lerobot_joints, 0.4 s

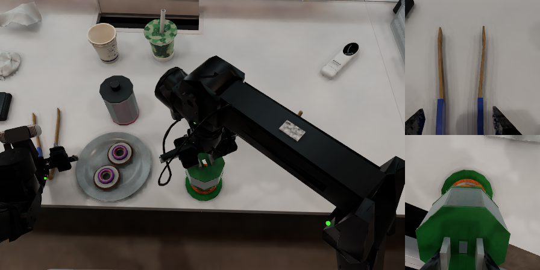R joints 48 116 112 -84 1 25, 266 -19 147, 0 0 -100, 38 -92 0, 32. L joints 5 78 15 31 -8 -6, 327 365 40, 80 23 -55, 27 -96 0, 57. Camera 8 -6 737, 47 -1 -88, 1 -100 2
{"right_j1.pos": 48.1, "right_j2.pos": 115.7, "right_j3.pos": 111.9, "right_j4.pos": -84.4, "right_j5.pos": 0.7, "right_j6.pos": 25.0, "right_grip.pos": 36, "left_j1.pos": 5.4, "left_j2.pos": 78.4, "left_j3.pos": 15.5, "left_j4.pos": 30.8, "left_j5.pos": -8.0, "left_j6.pos": -5.8, "left_grip.pos": 65}

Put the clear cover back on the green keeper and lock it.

{"right_j1.pos": 47.9, "right_j2.pos": 115.1, "right_j3.pos": 109.0, "right_j4.pos": -81.8, "right_j5.pos": 0.3, "right_j6.pos": 25.3, "right_grip.pos": 24, "left_j1.pos": 5.4, "left_j2.pos": 78.4, "left_j3.pos": 15.5, "left_j4.pos": 30.8, "left_j5.pos": -8.0, "left_j6.pos": -5.8, "left_grip.pos": 64}
